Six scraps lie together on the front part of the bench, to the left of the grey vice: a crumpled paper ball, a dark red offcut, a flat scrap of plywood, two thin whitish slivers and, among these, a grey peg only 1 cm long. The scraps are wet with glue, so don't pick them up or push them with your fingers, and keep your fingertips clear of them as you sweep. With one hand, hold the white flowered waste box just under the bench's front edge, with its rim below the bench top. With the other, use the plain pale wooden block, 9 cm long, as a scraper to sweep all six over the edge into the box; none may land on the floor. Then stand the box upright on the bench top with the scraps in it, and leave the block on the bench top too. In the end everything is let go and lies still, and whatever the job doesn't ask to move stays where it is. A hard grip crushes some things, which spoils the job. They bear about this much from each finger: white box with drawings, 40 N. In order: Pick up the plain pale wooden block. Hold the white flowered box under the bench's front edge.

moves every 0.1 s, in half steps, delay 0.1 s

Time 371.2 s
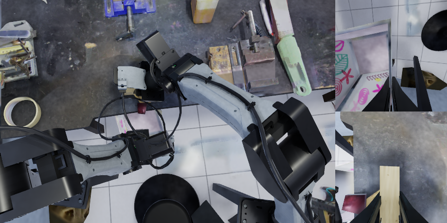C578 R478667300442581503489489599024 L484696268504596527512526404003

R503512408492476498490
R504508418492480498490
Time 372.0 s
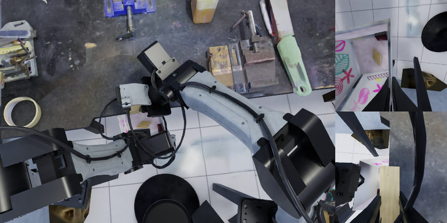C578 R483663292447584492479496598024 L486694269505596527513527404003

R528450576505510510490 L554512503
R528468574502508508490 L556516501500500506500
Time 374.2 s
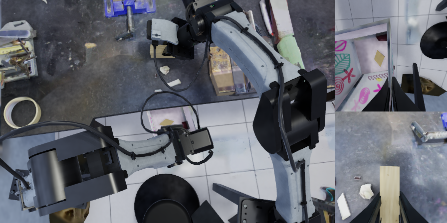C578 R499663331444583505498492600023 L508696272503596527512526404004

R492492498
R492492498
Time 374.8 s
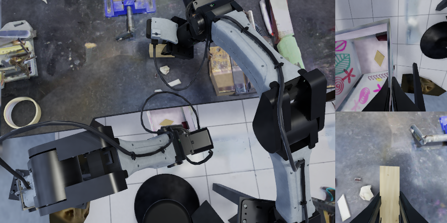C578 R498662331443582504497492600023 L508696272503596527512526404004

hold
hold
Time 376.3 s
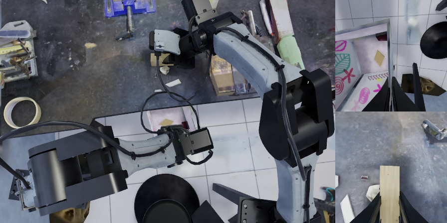C578 R499667324440580503494492600023 L508696272503596527512526404004

R501510406498482494490
R503510406500482494490
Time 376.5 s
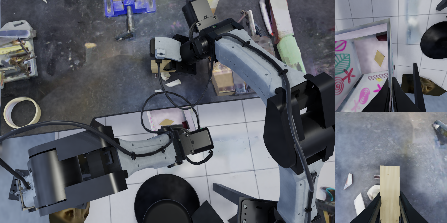C578 R499667318440580501491493599023 L508696272503596527512526404004

R505510406500482494490
R507510406500482494490
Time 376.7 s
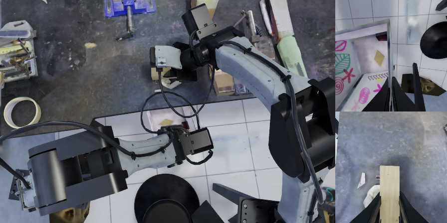C578 R500667312440580499488492599023 L508696272503596527512526404004

R509512406500482494490
R511512406500482494490
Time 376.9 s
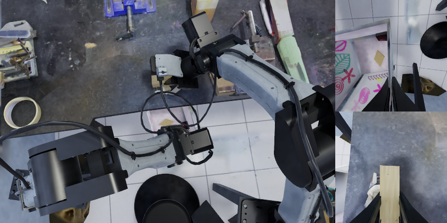C578 R500667307440580497484492598023 L508696272503596527512526404004

R513512409500482494490
R515514409498482494490
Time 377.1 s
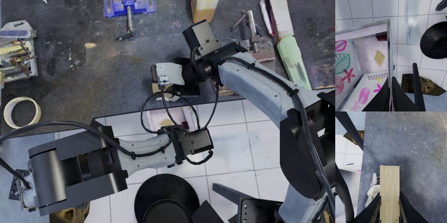C578 R501667301440580495481492598024 L508696272503596527512526404004

R516514419500484494490
R514512427500486494490
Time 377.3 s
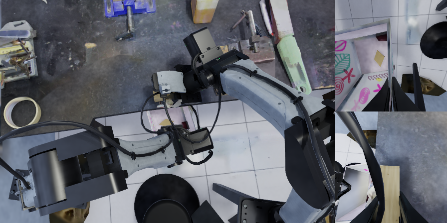C578 R502667297440580493478492597023 L508696272503596527512526404004

R511496442500490494490
R510480456500492492490
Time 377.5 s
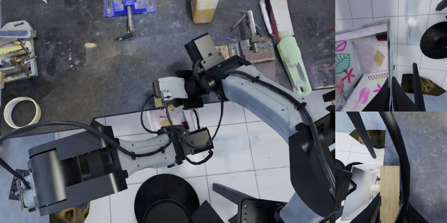C578 R502667293440580491476492597023 L508696272503596527512526404004

R511452481500496494490
R508428502502500496490
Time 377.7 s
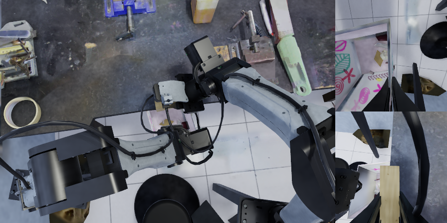C578 R504667290443581487475498597023 L508696272503596526512526404004

R504424542506508500490
R505432568506514502490
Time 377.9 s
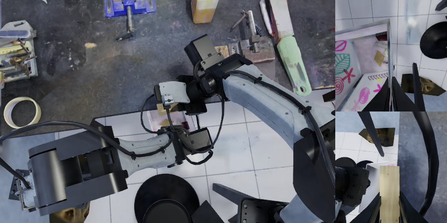C578 R503662291444582485475500597023 L508696272503596526512526404004

R509456555506512500490
R510498543500512498490
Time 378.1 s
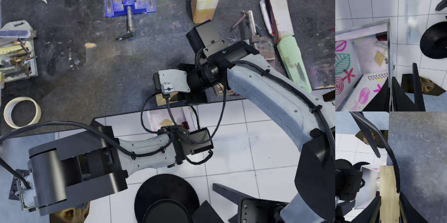C578 R504656298442581491479497598023 L508696272503596526512526404004

R509528528492510496490
R509532524492510496490
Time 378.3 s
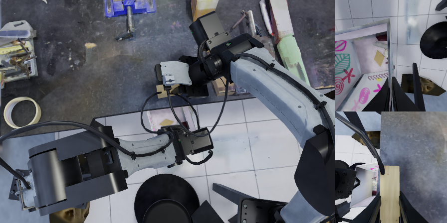C578 R504658300442581490481498598023 L508696272503596526512526404004

R507528516496508498490
R504522508498506498490
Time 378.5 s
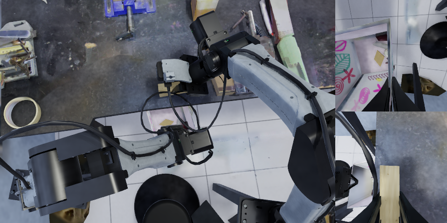C578 R506661301443582489483501599023 L508696272503596526512526404004

R500522506
R502524504
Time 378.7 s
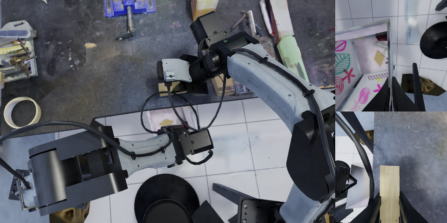C578 R505662302443581490484501599023 L508696272503596526512526404004

R502524502
R504520500
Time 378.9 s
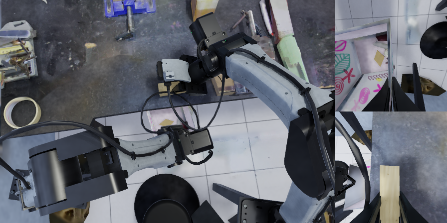C578 R505664303443581490484501599023 L508696272503596526512526404004

R504520498
R506524496
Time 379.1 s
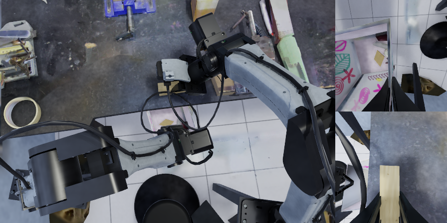C578 R505664303443581490484500599023 L508696272503596526512526404004

R506524494
R508522490
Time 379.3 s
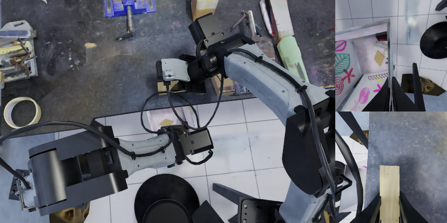C578 R504665304442581491484500599023 L508696272503596526512526404004

R509518488
R509516488
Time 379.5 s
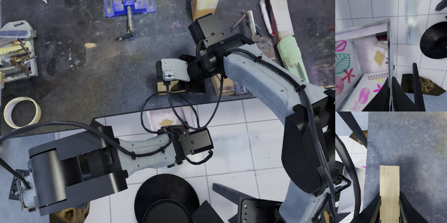C578 R504666304442581491484500599023 L508696272503596526512526404004

R509516488
R509516488
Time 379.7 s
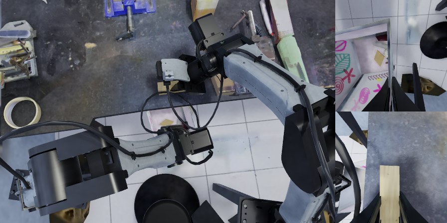C578 R505666304442581491484500599023 L508696272503596526512526404004

R506512492
R504506496
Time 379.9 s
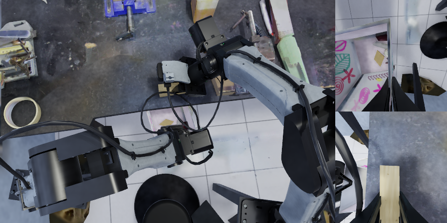C578 R505667303443581490484501599023 L508696272503596526512526404004

R504504498
R504504498
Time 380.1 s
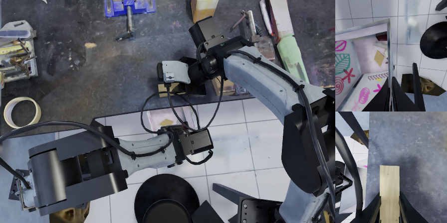C578 R505667303442581490484501599023 L508696272503596526512526404004

R504504498
R504504498
R504504498
R504504498
R504502498
R504502498
hold
R502502498
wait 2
R502502500500500498533 L499500490
R502502500500500498533 L499500480
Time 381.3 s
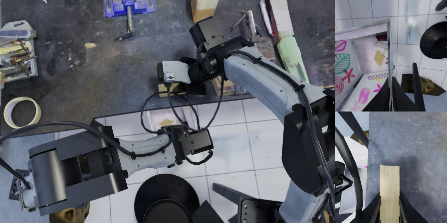C578 R506668303443582490485501599030 L508696272503596526512526404004

R498498502502500500525 L496498454
R490488503502498506500 L493498434498498500500
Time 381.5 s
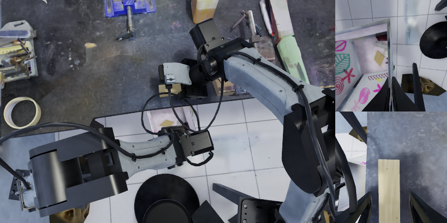C578 R507669303446584491486501599055 L509696269504596526511526404004

R490484501500498508500 L476478429494496502500
R492480502500498508500 L461456436490494501500
